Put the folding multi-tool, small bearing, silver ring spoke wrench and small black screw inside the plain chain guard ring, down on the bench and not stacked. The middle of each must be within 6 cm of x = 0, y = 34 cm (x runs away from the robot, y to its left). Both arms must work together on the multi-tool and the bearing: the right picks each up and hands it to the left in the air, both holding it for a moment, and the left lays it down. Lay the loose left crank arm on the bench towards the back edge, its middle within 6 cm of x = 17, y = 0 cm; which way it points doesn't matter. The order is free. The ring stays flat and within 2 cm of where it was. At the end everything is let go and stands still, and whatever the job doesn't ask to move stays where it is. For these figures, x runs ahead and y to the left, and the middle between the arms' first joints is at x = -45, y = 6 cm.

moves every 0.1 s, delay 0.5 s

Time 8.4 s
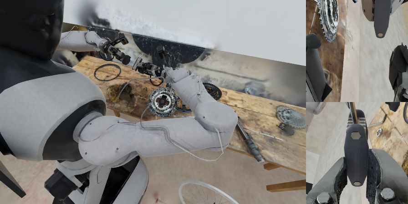C552 R484615398416503555529587540018e547587291 L470614411584510446480415452057e348591414

hold
L506501491500501499483
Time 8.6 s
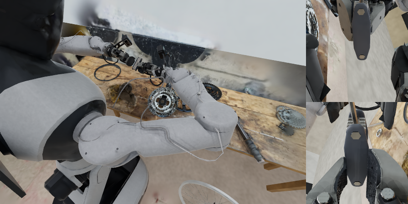C552 R483615398416503555529587540018e547587291 L475612405584501446474414457059e351595414

L512503483500501499483
L512502482499501500489
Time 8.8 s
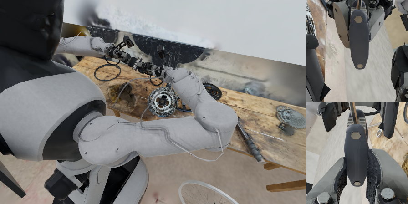C552 R483615398416503555529587540018e547587291 L477611404584501446473414457059e352595415

L510502487
L507501492500501500492
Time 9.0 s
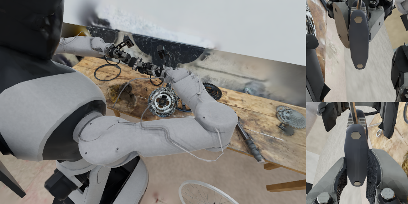C552 R483615398416503555529587540018e547587290 L477611404584501446473414457059e352595415

L504501494500501500492
L502501497500500500461
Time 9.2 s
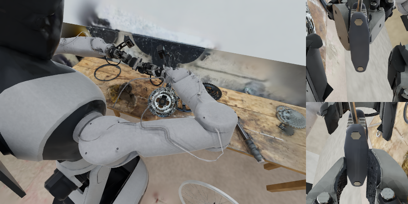C552 R483615398416503555529587540018e547587290 L479612402584500446473414457048e353595415

L501501498500500500465
L500501498500501501479
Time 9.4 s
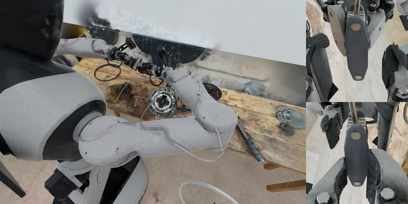C552 R483615398416503555529587540018e547587290 L481612399584500446473414458042e355596415

L500501498500501500482
L500500498500500500482
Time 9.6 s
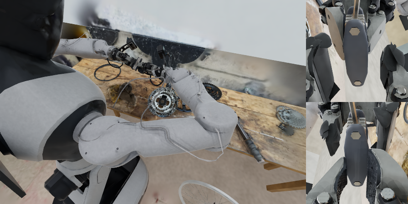C552 R483615398416503555529587540018e547587290 L483612398584500445472414458037e356596416

L500500498500500500482
hold
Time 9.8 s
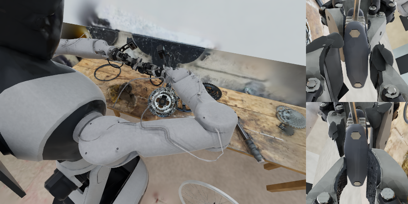C552 R483615398416503555529587540018e547587290 L483612398584500446472414458020e356596416

hold
hold
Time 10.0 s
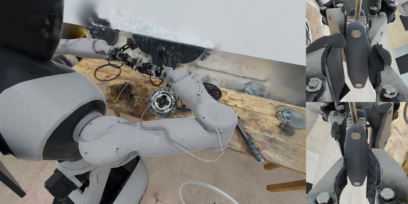C552 R483615398416503554529587540018e547587290 L483612398584500445473414458018e356596416

hold
hold
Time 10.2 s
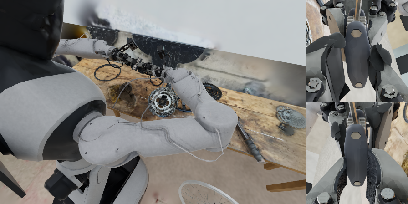C552 R483615398416504554529587540018e547587290 L483612398584500446473414458018e356596416

R501500501500500500528
R501499501500500500528
R518501489500500499522 L485503511503497511490
R535502477499500498506 L470507524507493521490
R553507473496503492505 L459510535510490527490
R560511471493504486500e501500460 L455518535511490531490
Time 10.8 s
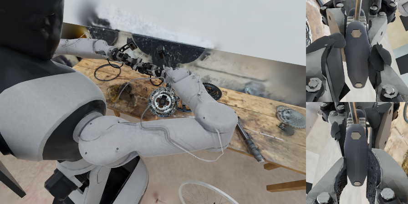C552 R483615398416503554529587540020e547587290 L483612397584500446473414458018e356596416

R564511470492505483505e499500462 L456523537511490532490
R563510470492506482500 L459525536511489532490
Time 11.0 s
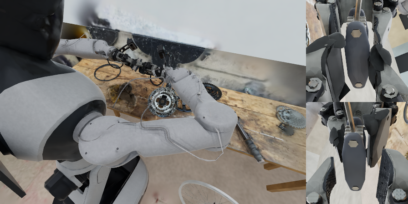C552 R484614397416503554529587540041e547587289 L482613397584504445476413457018e354595415

R563510471492505481506 L460526535512489533490e498492499
R563510470492505482505 L460526534511490533490e506495503
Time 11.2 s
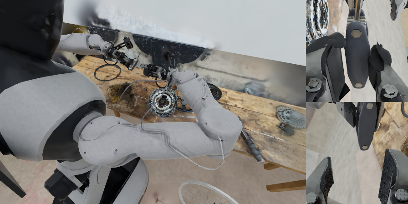C552 R493615391416507554532587538045e548587284 L475616402584523451495413452018e348590414

R563512470491505482506 L463526533510490531490
R562512470491505482500 L462528534511490532490
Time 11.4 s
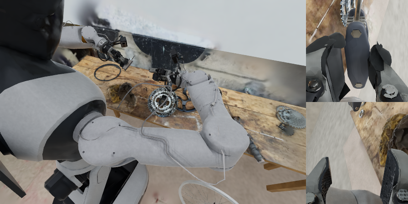C552 R505619385419520555543585532048e548587276 L466622409578547459520419445018e342585411

R561514471491505482500 L460530533510490533490
R561517470491505482500 L459532534510490532490
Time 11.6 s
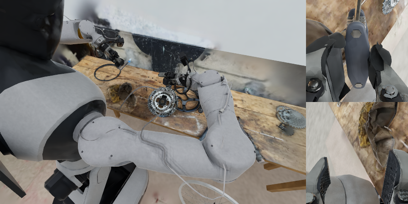C552 R518621379425534556555580525051e547586270 L457629417566569470544432441018e341582411

R560521470491505483500 L472540524507493521490
R560523470491505483500 L486548513504496511490
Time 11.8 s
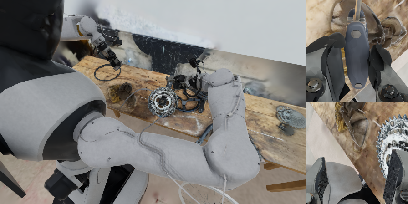C552 R531624372432548556566573518055e547585266 L448635424548585480563450441018e343581412

R559525469490505482500 L492540505501498505490
R558525469490504482500 L496528501
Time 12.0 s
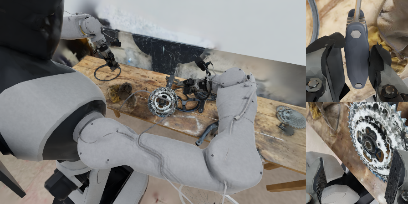C552 R544627366441560554576564511057e546584264 L440642430527596491577473443018e347579414

R557525470490504483500 L499514502
R557525470490505483500 L499507501e503496501
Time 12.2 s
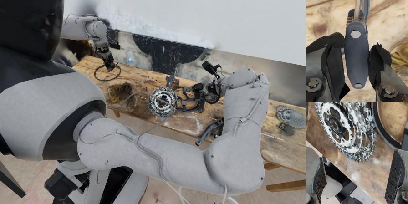C552 R556631360452571551584554505058e546584263 L433650437507600498584493446018e353577415

R555526470490505483500 L500502502500499500514e503492500
R553526470491504483500 L499499504501499501512
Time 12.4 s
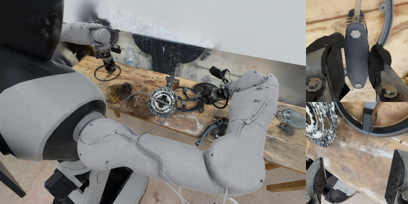C552 R569636353463580547591542498058e546583263 L430659439501600501585500448018e355579416

R539520477493503488500 L496478501501502500513
R526514483494503493500 L491459498501504499505
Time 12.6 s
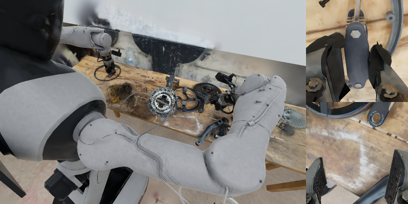C552 R582642347476587542595529493058e546583263 L430664439500600501585500448018e356581417

R513507492497501496500 L468463488503513496525
R504503496 L447477475504522495523
